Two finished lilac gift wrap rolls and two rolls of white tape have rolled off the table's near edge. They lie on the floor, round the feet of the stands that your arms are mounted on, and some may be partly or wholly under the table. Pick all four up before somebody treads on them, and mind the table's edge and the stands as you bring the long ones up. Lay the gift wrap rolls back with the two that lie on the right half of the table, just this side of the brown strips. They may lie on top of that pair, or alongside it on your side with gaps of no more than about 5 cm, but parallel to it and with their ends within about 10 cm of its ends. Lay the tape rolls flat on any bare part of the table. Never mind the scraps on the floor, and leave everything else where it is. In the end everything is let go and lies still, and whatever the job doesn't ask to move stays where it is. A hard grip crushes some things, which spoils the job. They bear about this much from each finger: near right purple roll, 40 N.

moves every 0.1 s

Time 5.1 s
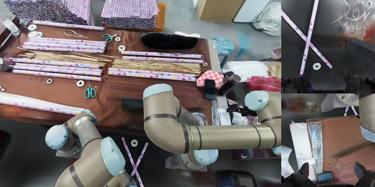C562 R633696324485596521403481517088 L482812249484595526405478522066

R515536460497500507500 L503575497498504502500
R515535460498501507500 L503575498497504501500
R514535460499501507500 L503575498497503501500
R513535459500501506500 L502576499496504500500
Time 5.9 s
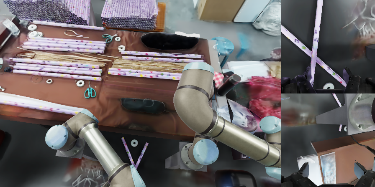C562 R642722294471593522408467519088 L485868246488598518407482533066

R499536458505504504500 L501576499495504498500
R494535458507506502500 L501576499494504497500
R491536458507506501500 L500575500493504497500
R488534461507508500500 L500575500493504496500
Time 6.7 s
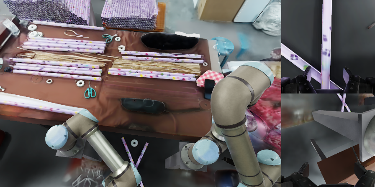C562 R636745268476588542412462529088 L486919245499600502410498544066

R493510489503504498500 L498532501497501498500
R496505495 L499515501
R498503498 L498507501
L498500501
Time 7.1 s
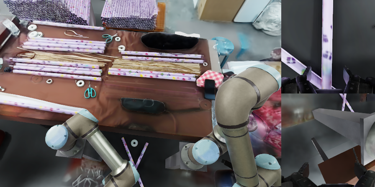C562 R634747266478587544412463530088 L486925245500600500411500545066

L498500501
L498500501
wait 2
L500505500
L501509500501500499500
L501517500502500499500
L500522501504500498500
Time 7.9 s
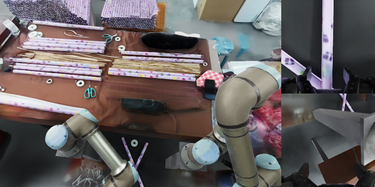C562 R634747266478587544412463530088 L486928245501600502411500545066

L500524501504500499500
L500523501504500499500
L500519501502500499492
L499516501502500499492
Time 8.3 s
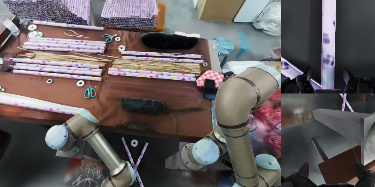C562 R634747266478587544412463530088 L486936245502600505411500545062

L499510502501500499485
L500506502501500499492
L500503502501500500460
L500502500501500500460
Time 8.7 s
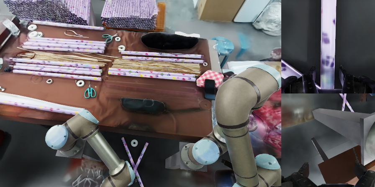C562 R634747266478587544412463530088 L486938245503600506411500545050

L500501501501500500461
L500500500500500500477
L500500501500500500488
L500500501500500500488
L500500500500500500488
hold
L500492500
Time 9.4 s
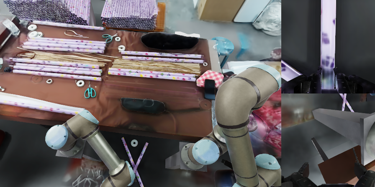C562 R634747266478587544412463530088 L486938245503600507411500545022

L500483500
L501464499501501500490
L502451498501502499490
L502435498506505498490
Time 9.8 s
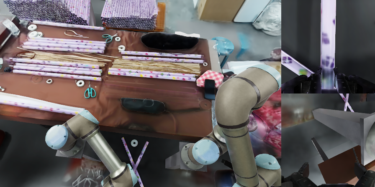C562 R634747266478587544412463530088 L486925246503600509411499546022

L501428498509507497490
L501422498513509497490
L500422500514510496490
L500422500516512496490
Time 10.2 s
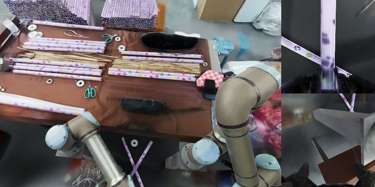C562 R634747266478587544412463530088 L485897247509597524417494555022

L499422501516513495490
L500422501516513495490
L499421502516512494490
L500421503516512494490
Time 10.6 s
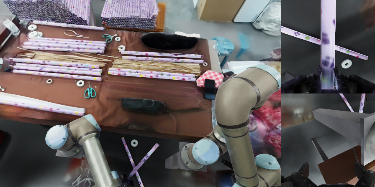C562 R634747266478587544412463530088 L485868248520589542426485566022

L500422505515511494490
R498507496501503502500 L501422508513510494490
R497514491502505503500 L500422510512509494490
R493529482504509506500 L501423513510507495490
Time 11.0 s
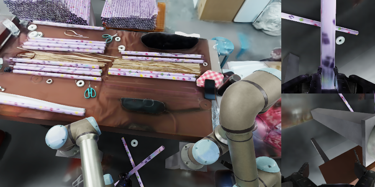C562 R634750264478586546414460533088 L485840252532578553434478572022

R491538477506511507500 L502424515509505495490
R485552471508515509492 L504425519506502496490
R482559468508517509492 L504426520505502496490
R475563467508519509488 L506427524502500499490
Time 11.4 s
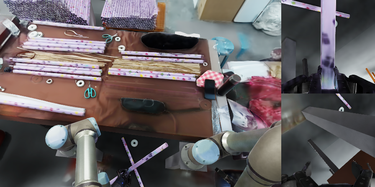C562 R628769254479579558427448544080 L485812259537572559435475572022

R471563470507520508495 L508428527
R464561476506520507491 L512430530499499504490
R459561480505520507495 L513432532498500506490
R454559485504520506491 L516433533497501508490
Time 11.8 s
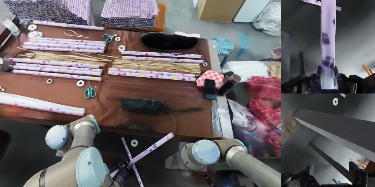C562 R615792245488572568445438556071 L489787270533574558436472572022

R452558487503520506500 L516434534496502508490
R451557492502521505500 L518435536496504509490
R450557494502520505500 L518436538495505511490
R449557498500521505500 L519439542494506512490
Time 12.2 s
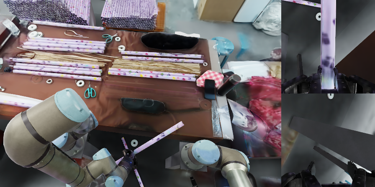C562 R597813241502570571466434566066 L496763284526581552444469577022

R449557499499520506500 L520440543493505512490
R449557502498521506500 L519444548492505511490
R449558503498520506500 L518447551492506512490
R449558506497520506500 L516454558492507512490
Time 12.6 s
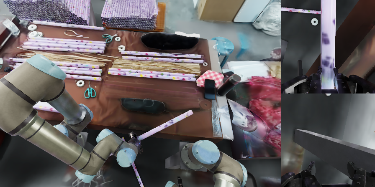C562 R579834241515573567490434574066 L502743303517589542454469583022

R450557507496520507500 L516458560492507512490
R450557509495520507500 L515465566492506511490
R450557510495520507500 L515470568492507510490
R450558511495520508500 L513478572492507509490
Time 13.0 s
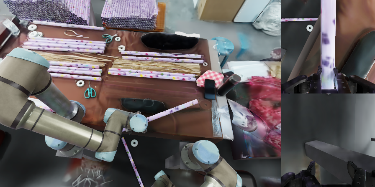C562 R560856244524578557515439578066 L507730327507595531466473590022

R450558512494520508500 L513481572492508509490
R451558513493520509500 L512486574492508508490
R451558514492519509500 L512488574492509506490
R451558515492519510500 L511492575492510505490
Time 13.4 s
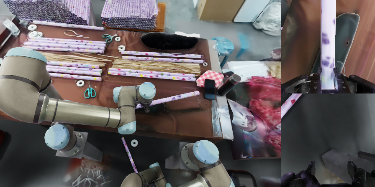C562 R542877249527586543541449575066 L511725354501598521479480596022

R451557516492519510500 L511494575492510504490
R451557516491519511500 L511497575492510504490
R451557516491519511500 L510499575492510503490
R450557517490518512500 L510504575492511502490
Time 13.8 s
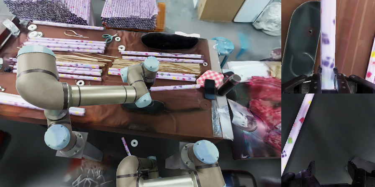C562 R523898254523594526565465567066 L515724382499599511492489599022

R450557518490518512500 L509507575492511500490
R451556519490518513500 L509517572493511500490
R452556519490518514500 L508524570493511499490
R457550517491516513500 L506537551495508500490
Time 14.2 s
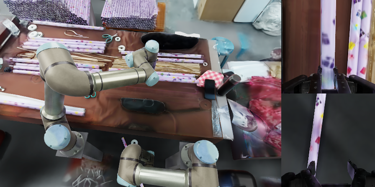C562 R507916260513599511581483555066 L518729405500600503505497600022

R461545516491514512500 L503543536496506499490
R471532512494510509500 L502539514
R479523509495507507500 L501531506
R490511504498503503500 L501516499
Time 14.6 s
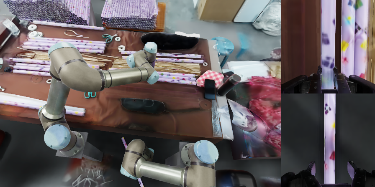C562 R495930264501600501590499544066 L518744414501600500510500600022

R495505502 L500507499
R500500501
hold
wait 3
R499504501 L500503500500499500490
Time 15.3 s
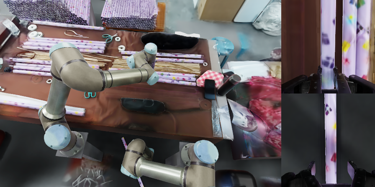C562 R495931265500600500590500543066 L518745414501600499510500600022

R500509501 L500506500
R502517500 L500511500501498500490
R504522500 L500515500
R503524500 L500515500
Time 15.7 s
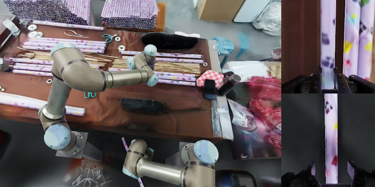C562 R495937265500600500590500543066 L518748414501600500508500600022

R503523500 L500514500
R502519500500501500492 L500510500
R502515500500501500492 L500508500
R502510500500500500485 L500505500500500500516
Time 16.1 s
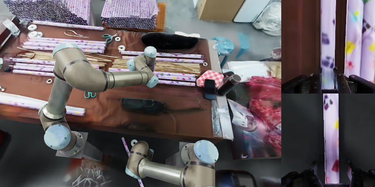C562 R495943265500600500590500543058 L518751414501600500508500600022

R502506499500500500492 L500504500500500500516
R501503499500500500460 L500502500500500500516
R501502499500500499460 L500502500500500501508
R502502500500500499461
